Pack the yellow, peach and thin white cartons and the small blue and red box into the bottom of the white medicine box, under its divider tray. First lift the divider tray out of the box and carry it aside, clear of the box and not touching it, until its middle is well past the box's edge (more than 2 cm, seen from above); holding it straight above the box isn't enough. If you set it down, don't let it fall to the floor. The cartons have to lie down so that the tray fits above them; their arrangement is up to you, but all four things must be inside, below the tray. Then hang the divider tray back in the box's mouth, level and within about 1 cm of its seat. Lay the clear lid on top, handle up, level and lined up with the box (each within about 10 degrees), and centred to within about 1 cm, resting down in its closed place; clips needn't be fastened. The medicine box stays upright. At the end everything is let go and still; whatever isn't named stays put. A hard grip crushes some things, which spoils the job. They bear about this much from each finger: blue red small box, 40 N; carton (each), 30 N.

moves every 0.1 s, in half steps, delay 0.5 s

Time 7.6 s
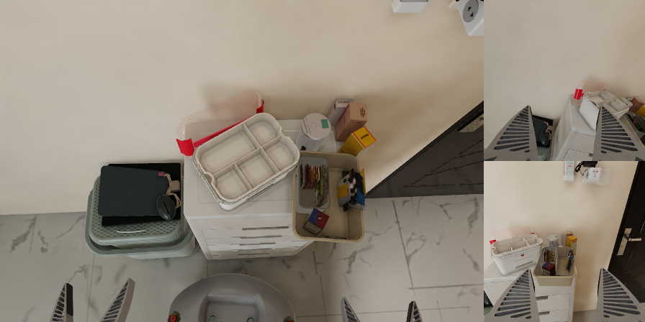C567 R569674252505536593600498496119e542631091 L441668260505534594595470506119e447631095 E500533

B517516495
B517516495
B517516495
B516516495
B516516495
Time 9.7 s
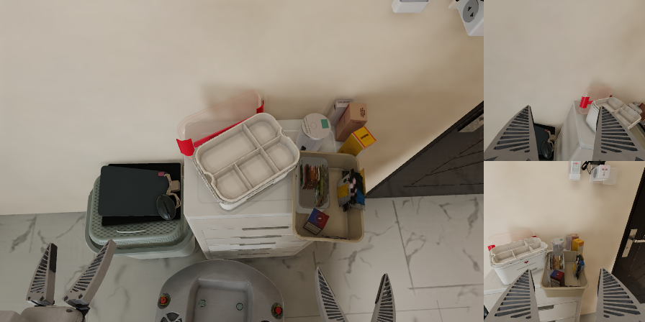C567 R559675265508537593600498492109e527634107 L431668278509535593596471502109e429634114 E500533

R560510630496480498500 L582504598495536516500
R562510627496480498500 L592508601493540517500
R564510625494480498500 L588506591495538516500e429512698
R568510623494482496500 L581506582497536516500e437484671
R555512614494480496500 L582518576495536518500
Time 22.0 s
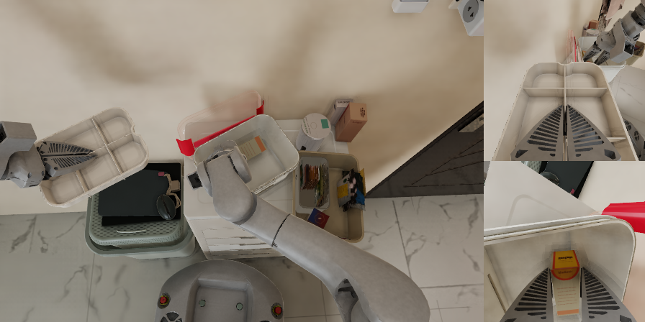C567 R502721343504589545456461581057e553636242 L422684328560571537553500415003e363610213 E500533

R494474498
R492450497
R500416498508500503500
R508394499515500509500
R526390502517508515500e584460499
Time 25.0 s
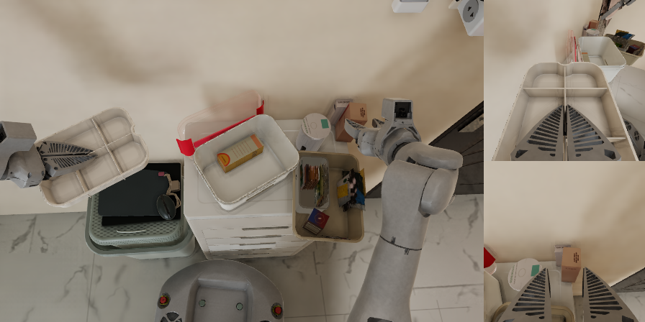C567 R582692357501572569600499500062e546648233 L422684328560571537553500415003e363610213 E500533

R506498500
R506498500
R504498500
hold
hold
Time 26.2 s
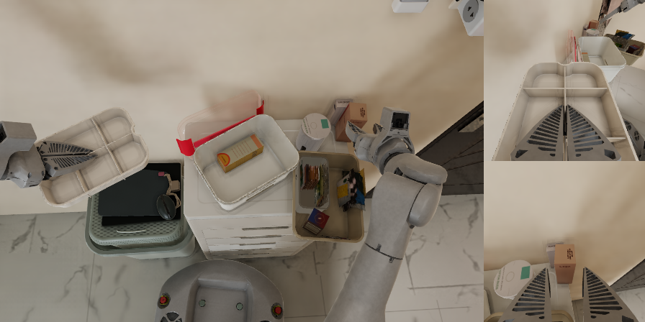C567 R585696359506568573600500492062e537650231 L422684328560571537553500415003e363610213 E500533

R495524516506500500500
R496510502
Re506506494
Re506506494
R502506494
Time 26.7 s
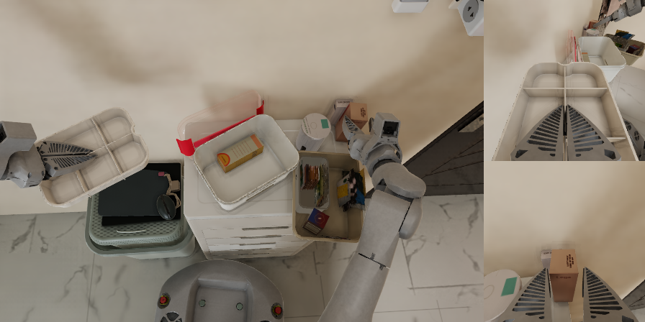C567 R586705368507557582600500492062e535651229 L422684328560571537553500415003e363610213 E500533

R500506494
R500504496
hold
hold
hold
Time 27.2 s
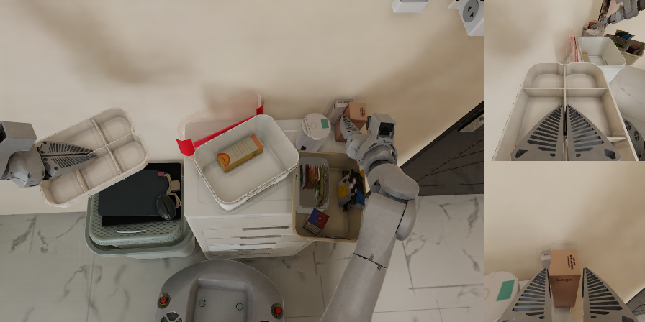C567 R585707370506555583600500492062e535652229 L422684328560571537553500415003e363610213 E500533

R498500500502500500495
R498500500502500500495
R498496502500500500491
R498494504500500500491
R498496502502500500491
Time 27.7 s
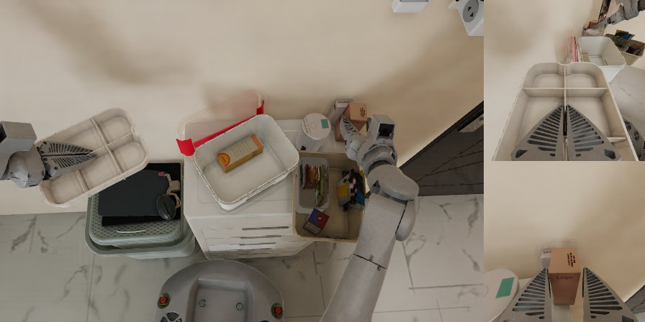C567 R585707369507556583600500492062e535652228 L422684328560571537553500415003e363610213 E500533

R500500500500500500491
R500498500500500500491
R500498502500500500495
R500500500500500500495
R502500500500500500495
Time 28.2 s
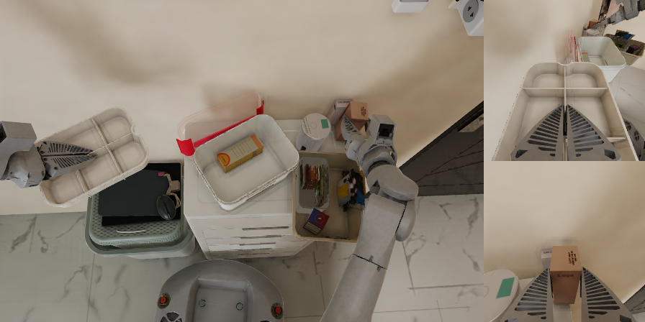C567 R585707369507556583600500492053e535652228 L422684328560571537553500415003e363610213 E500533

R502498500500500500506
hold
hold
hold
hold
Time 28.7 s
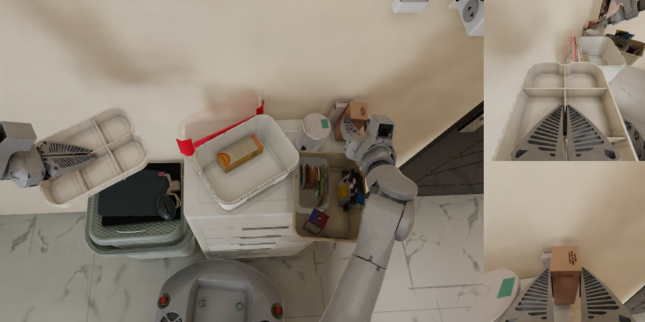C567 R585707370507555583600500492051e535652229 L422684328560571537553500415003e363610213 E500533

R500476498
R500454494
R500422496490500501500
R500406496478500502500
R504382500476500500500
R506376498476498500500
R489402487483486487500
R480424480490476477500
R467464467497466468500
R465482463503458462500
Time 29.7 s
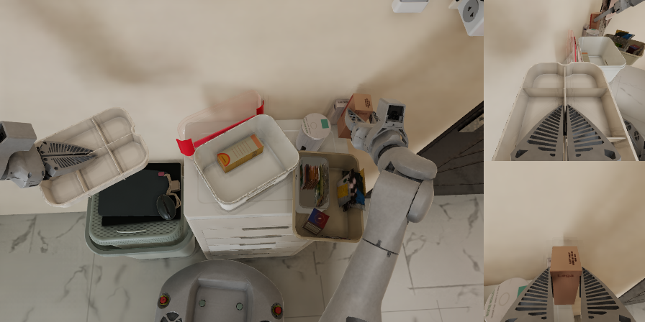C567 R583693368505564577600500494051e538647233 L422684328560571537553500415003e363610213 E500533

R452502458505452459500
R453502460507452459500e549554434
R447502460507452459500e549542438
R439502461505450459500
R441500461505448459500
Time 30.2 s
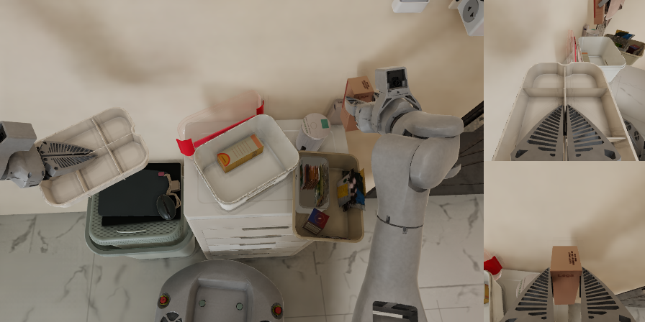C567 R574674364501571570597483516051e550643237 L422684328560571537553500415003e363610213 E500533

R441498461505448459500
R437502459505450457500e577492458
R433502459505450459500e581480465
R441498459507452457500
R431498459507450457500
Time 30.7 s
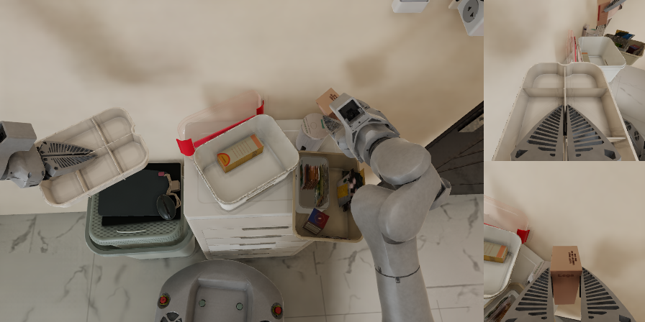C567 R560673354494568573569450552051e564654222 L422684328560571537553500415003e363610213 E500533

R414512451501450458500
R407516447500454456500e537460513
R402516448501456458500e530456526
R414504459503460460500
R432496473504470472500
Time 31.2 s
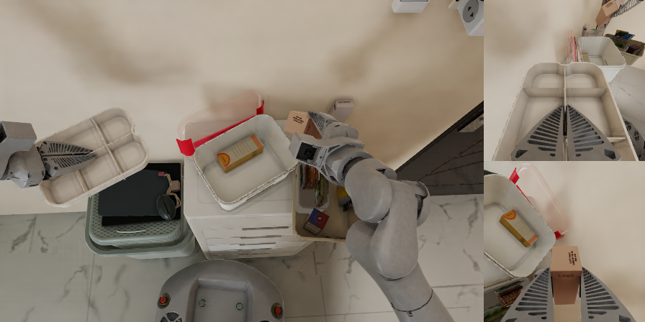C567 R542675343485570570519432571051e579651214 L422684328560571537553500415003e363610213 E500533

R444496480503478482500
R471496490501488490500e507478517
R486494497502494498500e513478511
R503484510
R500494504
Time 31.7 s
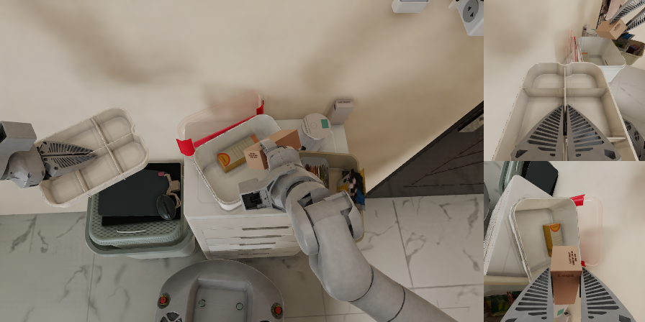C567 R520682329486577563466437570051e585645217 L422684328560571537553500415003e363610213 E500533

hold
hold
hold
hold
hold
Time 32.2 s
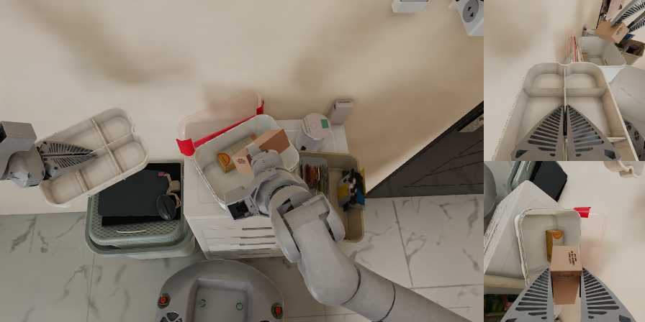C567 R515682328486577562457439566051e585642221 L422684328560571537553500415003e363610213 E500533

R500524504494500496500
R499548508487500491500
R499580516479498486500
R496596522475498484500e458476556
R498590522470498480500e447462570
R505560536472500478500
R500538528472498480500
R495530514470496480500
R500516520481498485500
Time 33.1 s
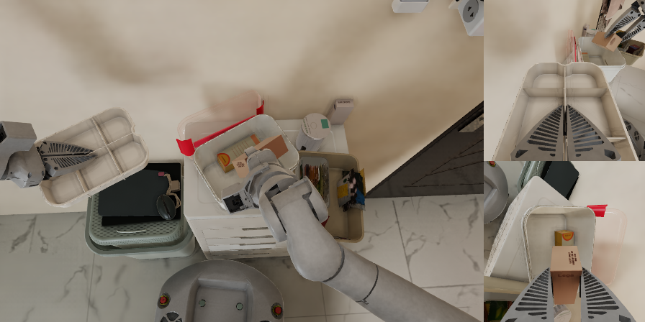C567 R514696328491585552453450573051e579641226 L422684328560571537553500415003e363610213 E500533

R496512522493498491500e456464532
R486526501e477478516
R482514503
R482518497
R481526491
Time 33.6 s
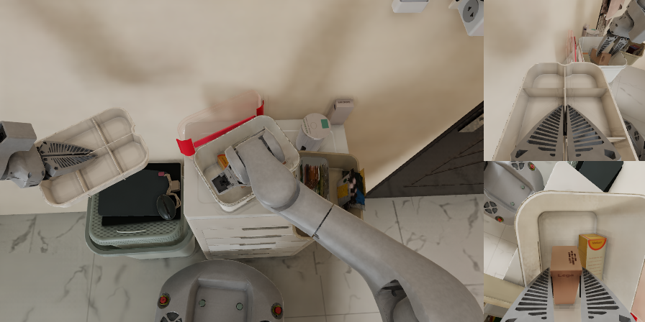C567 R516712332507596527447480583051e564631242 L422684328560571537553500415003e363610213 E500533

R483528489e491488507
R485524489e493482509
R494500504
R498496506
hold
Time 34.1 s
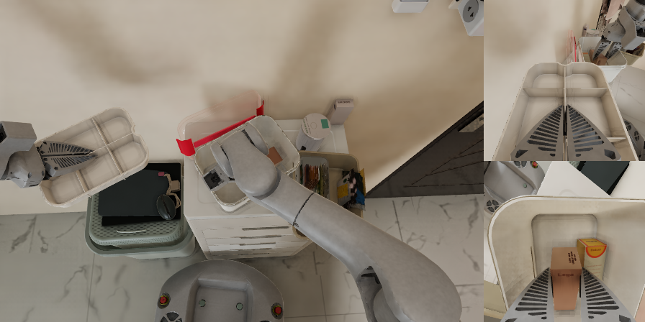C567 R512717333509596526446483582051e558627246 L422684328560571537553500415003e363610213 E500533

hold
hold
hold
hold
hold
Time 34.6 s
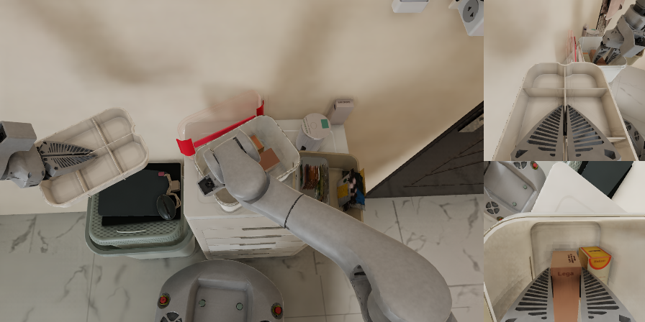C567 R509721331510596525446484582051e556626247 L422684328560571537553500415003e363610213 E500533

R500500498498500500514
R500500498498500500508
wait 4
R496474496
R494450494
R496432500511502507500
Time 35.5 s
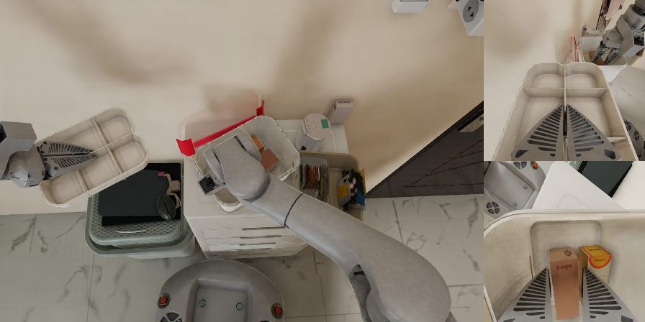C567 R510721331510596525446484583059e556626247 L422684328560571537553500415003e363610213 E500533

R502428500519504513500e580454496
R514428501527504516500e601456482
R521424506534502519500
R533426507536510525500
R543428511535518531500
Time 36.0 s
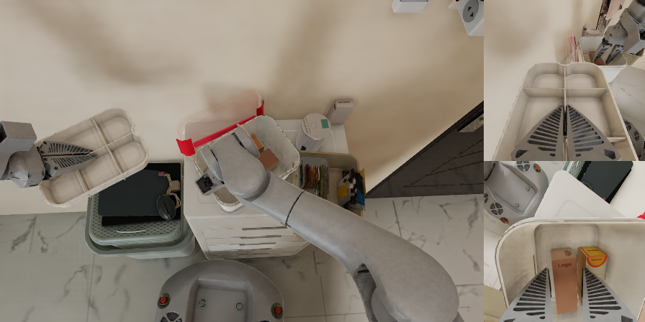C567 R508715330509596525445484582059e559623247 L422684328560571537553500415003e363610213 E500533

R566452525519534535500
R585476535505548538500
R590494543495554541500
R590506541489554541500
R594510547489556539500
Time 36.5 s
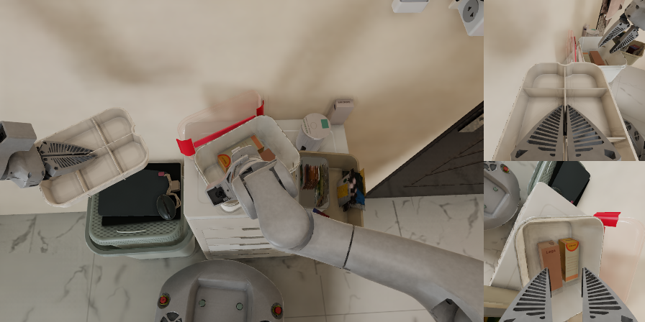C567 R509697330492587549454453575059e581618240 L422684328560571537553500415003e363610213 E500533

R594510545489556539500
R590510543489556541500
R588512543487554539500
R586514541487554539500
R584508545489554541500
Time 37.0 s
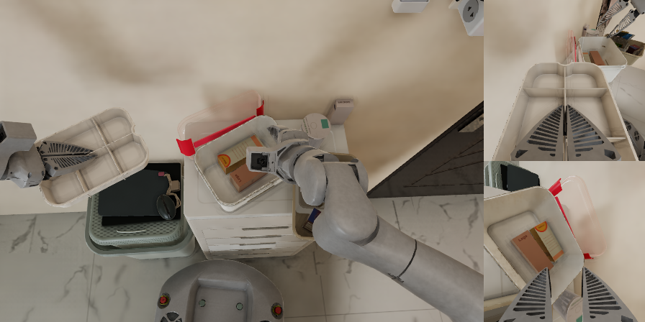C567 R526689342484581557507444582059e589625230 L422684328560571537553500415003e363610213 E500533

R582512542487554541500
R582512542487554541500
R582518542491554539500
R583528539493556539500
R584564525502552528500
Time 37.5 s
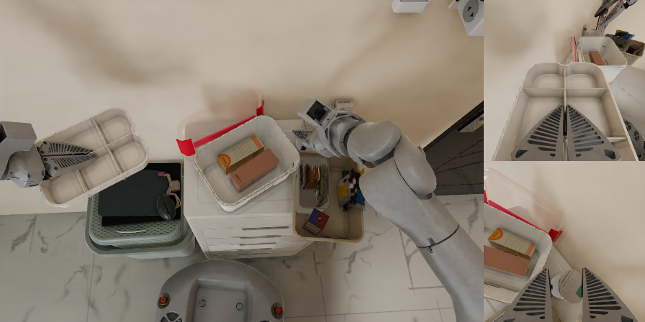C567 R547686355481579559563464569059e585631231 L422684328560571537553500415003e363610213 E500533

R583592515511548517500
R556594501511532509500
R532580493508520505500
R516540497504510502500
R502520494
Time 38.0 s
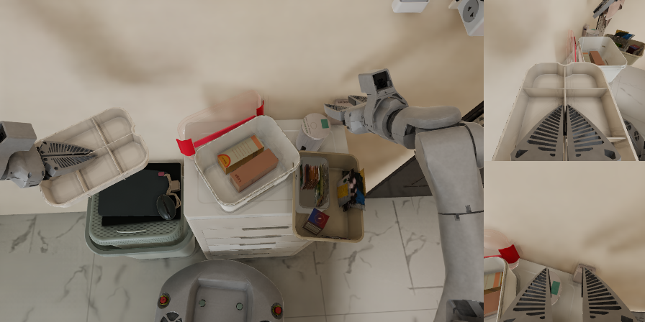C567 R569686369484574565596495529059e575633236 L422684328560571537553500415003e363610213 E500533

R500504498
hold
hold
R502504498
hold
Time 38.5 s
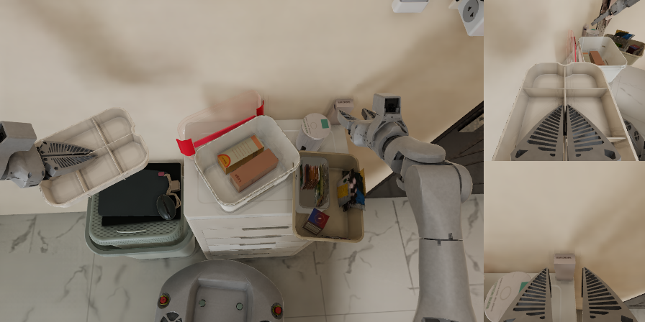C567 R580701371494568573600500507059e570644230 L422684328560571537553500415003e363610213 E500533

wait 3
R499514514508498501509
R498530530514498501509
R497546534516496501505
R491546539518494503500
R495540535516496501500
R495530533514496501500
R496510520508498501500
